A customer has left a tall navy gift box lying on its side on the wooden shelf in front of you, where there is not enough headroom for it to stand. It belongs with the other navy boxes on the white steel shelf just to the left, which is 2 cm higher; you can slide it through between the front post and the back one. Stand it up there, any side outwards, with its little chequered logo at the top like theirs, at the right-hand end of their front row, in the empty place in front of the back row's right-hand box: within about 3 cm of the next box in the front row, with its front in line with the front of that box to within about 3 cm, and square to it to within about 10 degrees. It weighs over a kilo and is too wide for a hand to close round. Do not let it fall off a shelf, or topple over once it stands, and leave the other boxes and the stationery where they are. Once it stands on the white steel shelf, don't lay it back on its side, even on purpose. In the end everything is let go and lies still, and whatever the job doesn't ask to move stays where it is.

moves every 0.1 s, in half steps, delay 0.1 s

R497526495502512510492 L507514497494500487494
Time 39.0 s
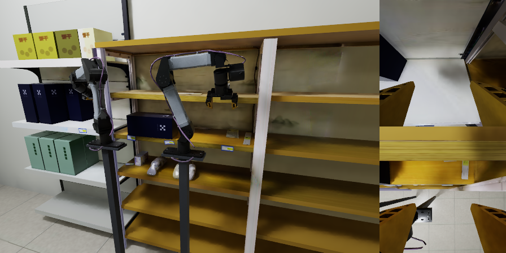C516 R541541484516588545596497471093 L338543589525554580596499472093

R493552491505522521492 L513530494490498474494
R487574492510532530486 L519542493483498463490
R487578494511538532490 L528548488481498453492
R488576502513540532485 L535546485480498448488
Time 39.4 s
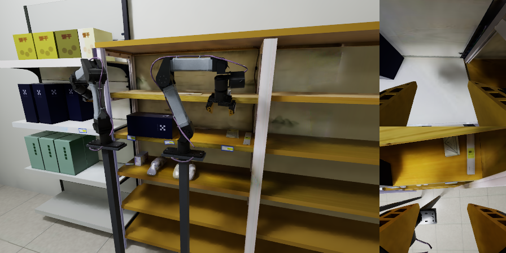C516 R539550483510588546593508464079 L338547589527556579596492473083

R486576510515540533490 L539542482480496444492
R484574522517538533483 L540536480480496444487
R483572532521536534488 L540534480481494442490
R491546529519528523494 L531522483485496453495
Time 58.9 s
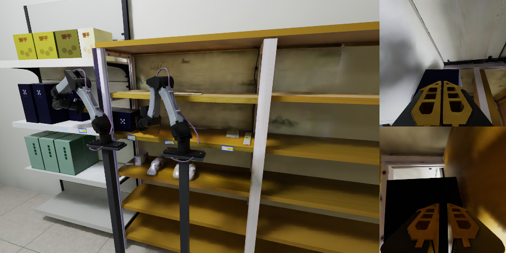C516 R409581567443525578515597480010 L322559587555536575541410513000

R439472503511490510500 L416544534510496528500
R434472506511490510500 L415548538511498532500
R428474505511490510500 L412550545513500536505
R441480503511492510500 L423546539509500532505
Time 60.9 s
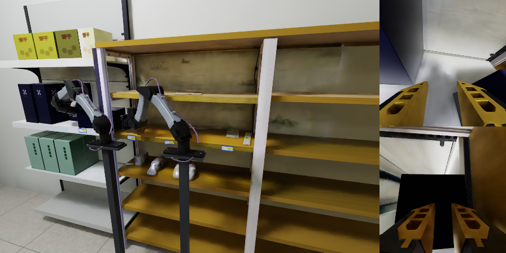C516 R380578575435509575509600497024 L299573608541540582591477466046

R508486499529490482514 L490562502500506516500
R508480499529490484507 L490558502497502510500
R507480497522492489500 L490556502495500505500
R505484495517494495500 L488554502493498503500
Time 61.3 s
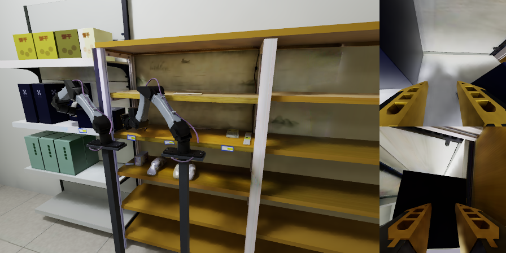C516 R381578575433508573518598506038 L300574608541540582591485462046

R505484495512496498500 L490554502493498503500
R505484495512498500500 L490556500493498503500
R507486495510498500500 L490554500493498503500
R507484497510498500500 L490554500493498503500
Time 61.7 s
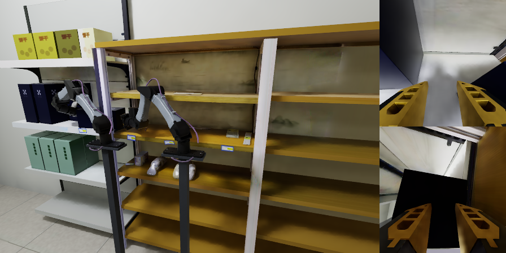C516 R381577576432508573520598508038 L300574608541540582591486462046

R507486497510498502500 L488550502493498503500
R507486497510498502500 L488550502493498503500
R507486497510498502500 L488550502493498503500
R507484497510498502500 L488550502493498503500
R507486497510498502500 L488550502493498503500
R505488495508498501500 L490544502493498503500
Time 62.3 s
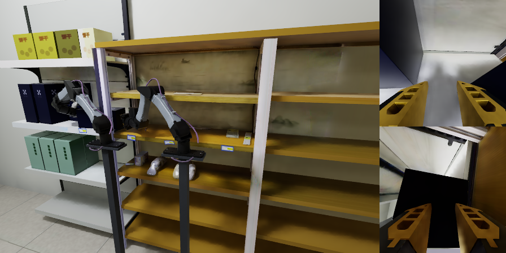C516 R381577575432507573520598509038 L299575608541540582591486462046

R505490495508498501500 L492528501
R505490497506498501500 L493506503
R505492497 L495496503
R505492497 L497496504
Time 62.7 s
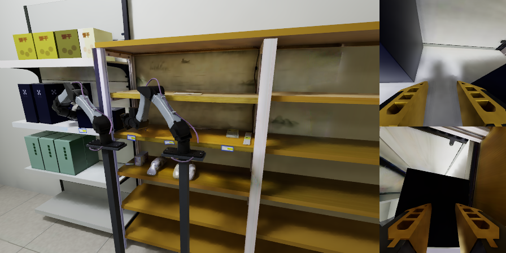C516 R381577575431506573520598510038 L299582608540543581592484463046

R505492497 L498494502
R505492497 L498494502
R505492497 L498494502
R505494497 L498494502
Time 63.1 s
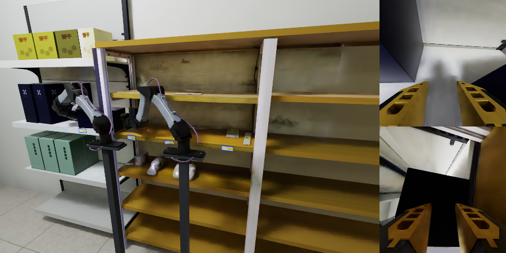C516 R381576575431506572519598511038 L299582608540543581592485463046

R506494501 L498494502
R506496503 L498494502
R506498503 L498494502
R506498503 L498494502
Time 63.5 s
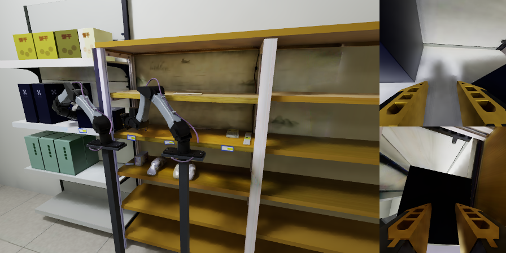C516 R381576574430504571519597513038 L299582608540543581592485463046

R508498503 L498494502
R508506501500508500500 L509506495
R509516497500512498500 L520518489
R492508487502504500500 L543522486499504492500
R476504482502498500500 L556500492500506486500
R460498470502490502500 L567478498499510478500
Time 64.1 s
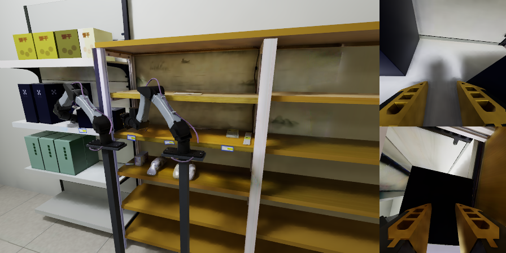C516 R381575574430503572518597514038 L301588607540544581592484463046

R446492457502482502500 L585478497493512465500
R436490446504476503500 L599478499490514458500
R423488434504468503500 L613476499491516452500
R418488429504470503500 L608474508491516452500
R410490426504470503500 L605474516491516452500
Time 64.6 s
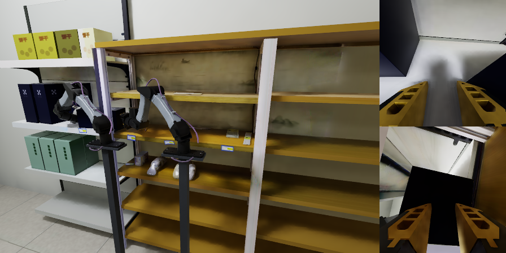C516 R381575574431503572518597514038 L301588607539543581592486463046

R404488425503470505500 L598474521491516452500
R399486422503468505500 L593476524491516452500
R404486429503470505500 L593480516491516450500
R416484441504472503500 L594488504488514446500
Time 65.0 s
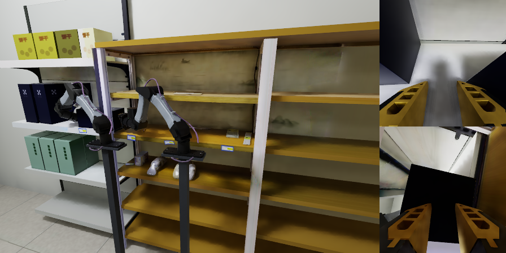C516 R378575571429502571517597514038 L300586610539544581592491461045

R447492474502486502500 L572496493489508452500
R472498498500496500500 L554498488488504460500
R482502509500502500500 L545500487489502464500
R491506517498508498500 L528498488492500472500
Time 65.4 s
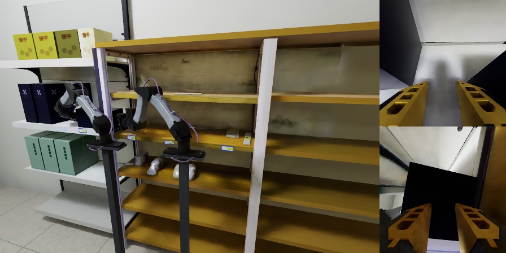C516 R376575569428502570517597515038 L300585611539544581591492460045

R501510522498510498500 L518496489493498477500
R508514529496514497500 L508494489495498483500
R511516532497516495500 L502494490496496485500
R512518530497516495500 L498492490498496488500
R510518526497514495500 L495492495498496488500
R513516522497514495500 L494492501498496488500
R515516521497512495500 L493490507498496488500
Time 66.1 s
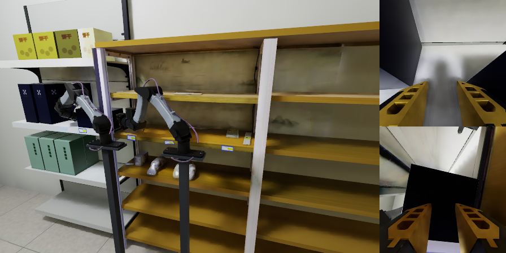C516 R376575569429501571517597515038 L299585611539544581592492461045

R517514519497512495500 L491494509498496488500
R519512519495512495500 L493496507496496487500
R518512517495512495500 L499498504496498487500
R518514517495510495500 L504498501496498487500
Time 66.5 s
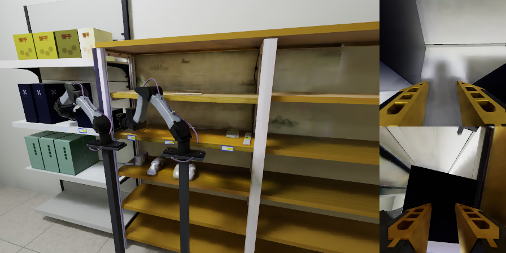C516 R377575570430501571517597515038 L297584613538543582592492462045

R516512515495510495500 L506498499496498489500
R516512515495510495500 L506498499498498490500
R514512514495510495500 L506498499498498490500
R514512514495510495500 L506498499498498490500
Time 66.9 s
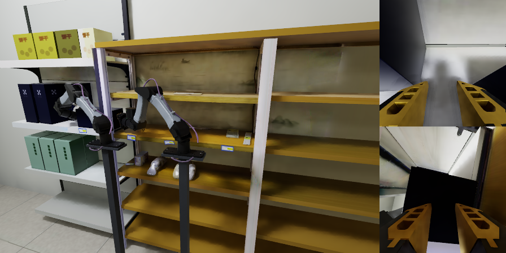C516 R377575570430501571517597515038 L297584613538544582592491462045

R514514514495510495500 L506498499497500491500
R514514514495510495500 L506498499497500491500
R514512514495510495500 L506498499497500491500
R514512514495510495500 L504498499497500491500
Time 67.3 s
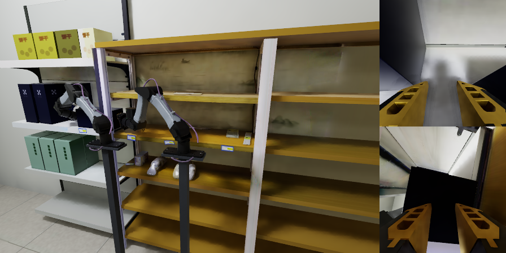C516 R377575570430501571517597515038 L297584613538544581592490462045

R514512514495510495500 L504498499499500492500
R514512514495510495500 L504498499499500492500
R514512514495510495500 L506498499499500492500
R514512512497510495500 L506498499499500492500
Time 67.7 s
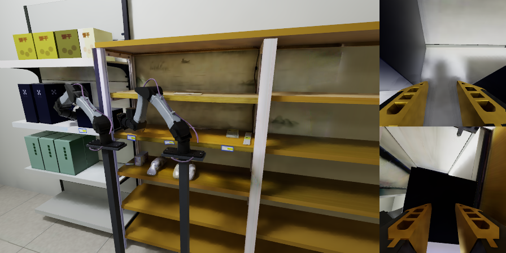C516 R377575570430502572517597515038 L297584613538544581592490462045

R511510510497508495500 L506498499499500492500
R507506505 L504498499499500492500
R504504503 L506498499499500492500
R502504500 L504498499499500492500
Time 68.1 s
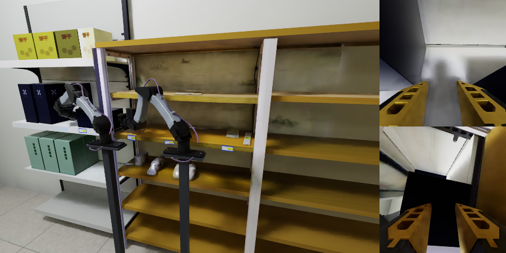C516 R378576572433503574519597513038 L297584613538544581592490462045

L504498499499500494500
L504498499499500494500
L504498499499500494500
L504498499499500494500
L504498499499500494500
L504498501499500494500
L504498499499500494500
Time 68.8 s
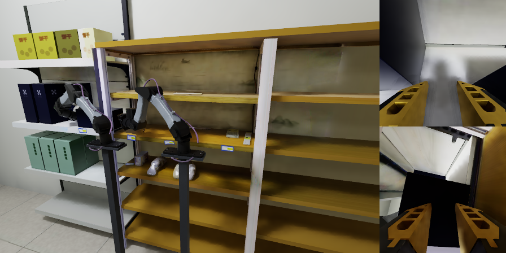C516 R379576572433504574520597512038 L297584613539544581592489462045

L504496501
L502496500
R500496500 L502496500
R500496500 L502496500
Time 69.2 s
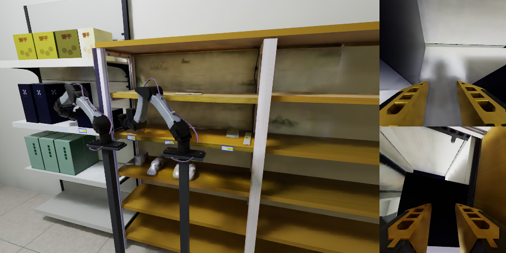C516 R379577572433505575520597512038 L297584613539544581592489462045

R500496500 L504498501
R500496500
R498492502500494502500 L514504502
R497488506500486502500 L524512504
R482482497502482502500 L546518501498502486500
R466474487503478505500 L561508501497506479500
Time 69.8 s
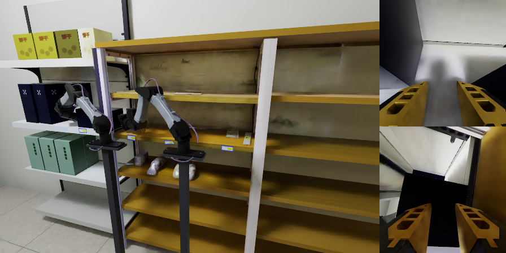C516 R379577572433506574521597512038 L299587612540544580591486462045

R448466470505474507500 L571494501494508473500
R441456465507472509500 L592496496490510460500
R439450462508472511500 L602496495487512455500
R437448460508472511500 L608498492483514451500
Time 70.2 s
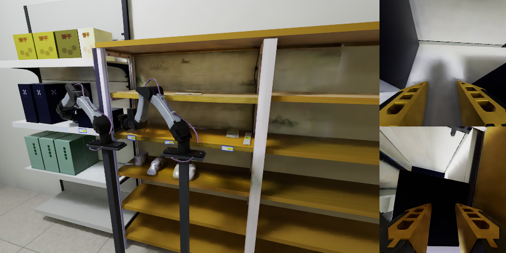C516 R378578572429506570521597512038 L301588613541541581591486461045

R439440462510472514500 L606498492483514451500
R439432462512472514500 L606498492483514451500
R439424462514472516500 L606498492483514451500
R439416462517472519500 L606498492483514451500
R439408462519472521500 L606498492483514451500
R439402462519472523500 L606498492483514451500
R439398464521472523511 L606498492483514451500
R439396464521472523511 L606498492483514451500
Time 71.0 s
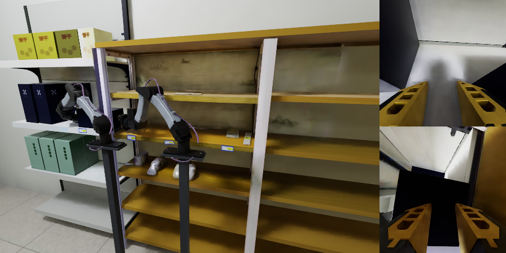C516 R378578572429507570521597512040 L301588613541541581591486461045

R438394466522472526517 L606498492483514451500
R436392466522472526512 L606498492481514451500
R436390468522472526518 L606498492483514451500
R436390468522472526513 L606498492483514451500
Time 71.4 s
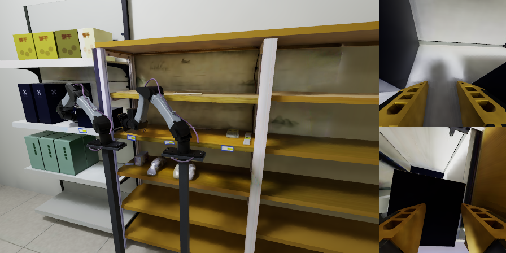C516 R378579572429508570522597511061 L301588613541541581591486461045

R436388470522472526518 L606498492483514451500
R436388470522472526513 L604498492483514451500
R436390472522472526518 L606498492481514451500
R438396470521474523512 L606498492481514451500
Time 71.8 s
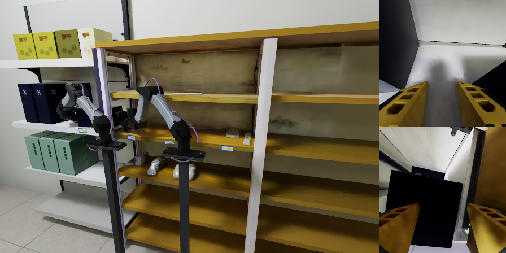C516 R378577572429506570520597512083 L301588613541541581591486461045

R436398468519474523506 L604498492483514451500
R436402468517474523500 L604498492483514451500
R432402467514474526500 L604498492483514451500
R430400467512474530500 L602498491483514451500
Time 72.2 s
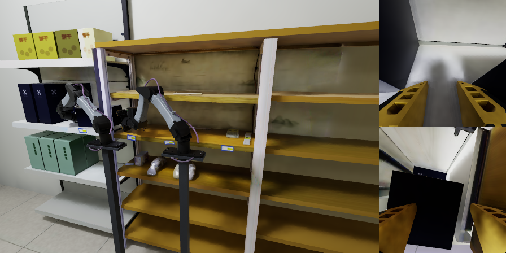C516 R377576572429504570519597513091 L301588613541541581591486461045

R427398464507472535500 L602498493483514451500
R425402462504472539500 L602498493483514451500
R421400462502472543500 L602498493483514451500
R419398459501472547500 L602498493483514451500
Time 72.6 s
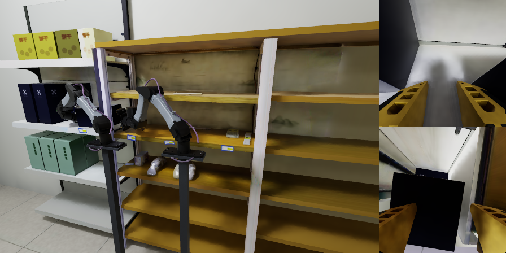C516 R376574573428502570513599510091 L301588613541541581591486461045

R419400459501472547500 L602498493483514451500
R422408458499472546500 L602496493483514451500
R424424458498474542500 L600498493483514451500
R424432456498472540500 L600498493485514453500
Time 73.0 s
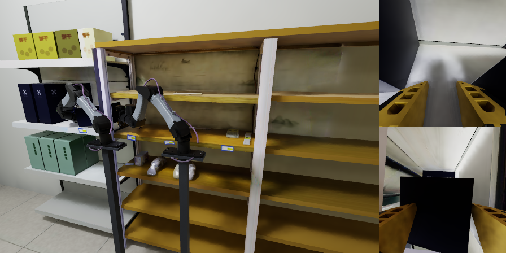C516 R374568573428496569499600506092 L301588613541541581591485461045

R426434454503472535500 L600498493485514453500
R425436450505470531500 L600498493485514453500
R436426456512474528494 L586496495486512459500
R445418463516478527494 L572496495489510466500
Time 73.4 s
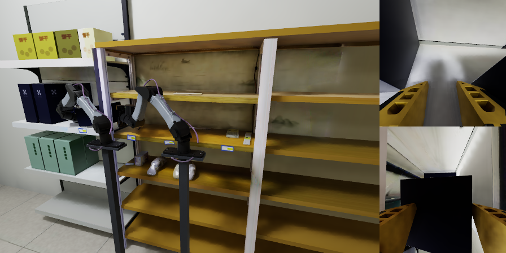C516 R373567574429495571494600502092 L301588613541541581591485462045

R452412468520482525492 L563496496490510472500
R458406473523484524494 L555496496491508476500
R463402476525486524500 L549496497491508478500
R463402476525486524500 L549494497493506479500
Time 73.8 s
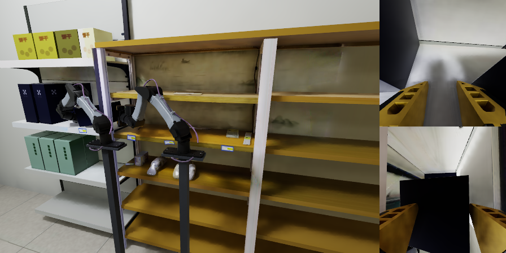C516 R373567574430494571493600501086 L301588613541542581591484462045

R467398479527488522500 L543494498493506483500
R470396483529490523500 L536494500494506485500
R476394486529492523500 L531492499496504487500
R479390489531494521500 L524492500495504491500
R481390491533496521500 L520492499497502493500
R481390491533496521500 L522492501497504493500
R481390489531494523500 L522492499497504491500
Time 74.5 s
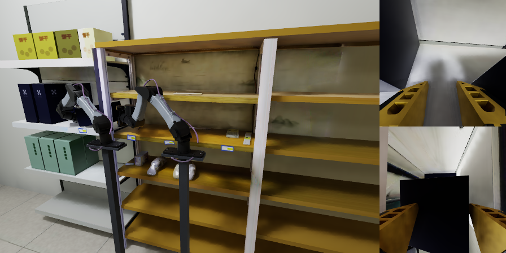C516 R373567574430494571494600502085 L301588613541542581591484462045

R481390489531494523500 L522492499497504491500
R481390489531494523500 L522492499497504491500
R481390489531494523500 L522492499497504491500
R481390489531494523500 L522492499497504491500
R481390489529494523500 L522492499497504491500
R479390489529494523500 L522492499497504491500
R479390489529494523500 L500480488497502495500
R481390489529494523500 L478468474498500500500
R481390489529494523500 L457456465502498502500
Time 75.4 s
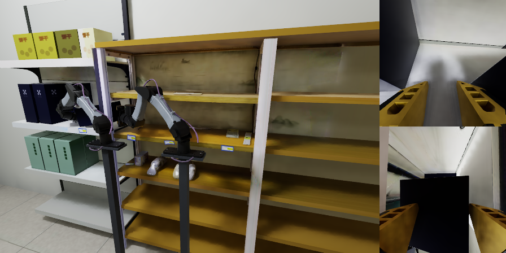C516 R374567574430494571494600502085 L301588613541543581591484462045

R479390489529492525500 L442454455503496505500
R479390489529492525500 L444464433502492500500
R479390489529492525500 L451474412499492494500
R479390489529492525500 L464476405498492490500
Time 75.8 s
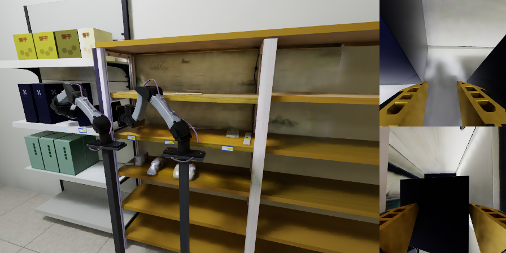C516 R374567574430494571495600503085 L295580610539544581592488462045

R479390489529492525500 L472464407500492488500
R479390489529492525500 L476460409502492486500
R481394489526492526500 L478456408502490484500
R484402485522492528500 L482456432503492490500
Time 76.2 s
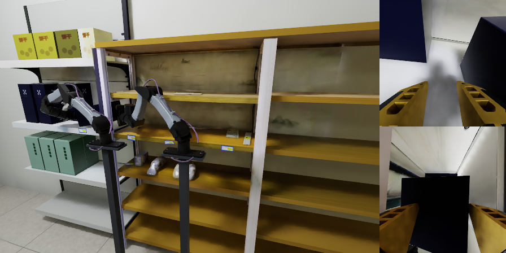C516 R373565575430492571495600506085 L289578594537544582593480468045

R490422484518492525500 L488452431506488487508
R495440483515494523500 L491444428507482483508
R497444483515494523500 L495440430509482483505
R497448483515494523500 L521426432508480477505
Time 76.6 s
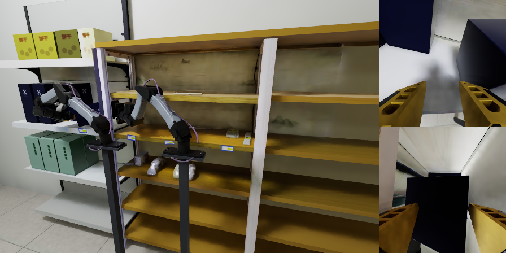C516 R372562575430489571494599509084 L287578586536542583593474473052

R495452483515494523500 L544414440506480475505
R495454483515494523500 L547418455506482477500
R497458483515494523500 L548424463505482481500
R497464483513494522500 L550436461505482479500
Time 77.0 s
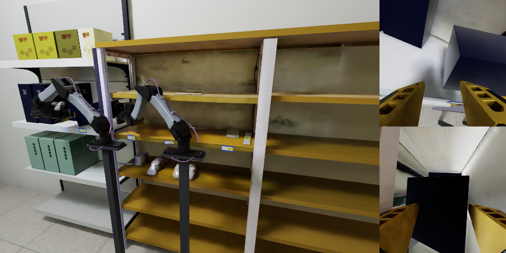C516 R371562575430489570494599509084 L294572576535537586588457482057

R496468485513494520500 L555448458504482476500
R490470488515492519500 L557452460506482477507
R483472491518490517500 L561456461506482477507
R479472493518488515500 L564458463504482476500
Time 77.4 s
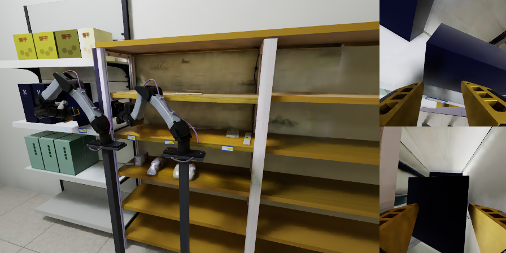C516 R371561575430487570493599511084 L306569570536533587581442489062

R472476500516488515492 L566462466504484476505
R466480509514490516492 L566466466504484474500
R464484513512490516495 L561470469504484476500
R462498510506490511494 L563474469504484474500
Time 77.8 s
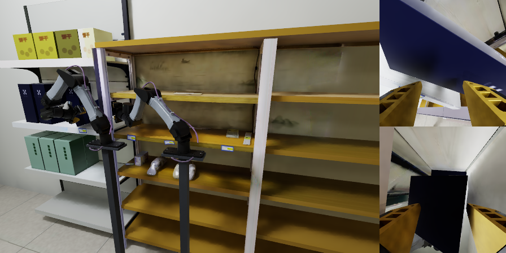C516 R366559577428482567490598516078 L319567566536529588570429495068

R461512506503490507494 L567474470504484472500
R461522504499490504500 L559474473506486475500
R453530503496490501494 L563476473504486472506
R447538500492488499494 L565478474503486468506
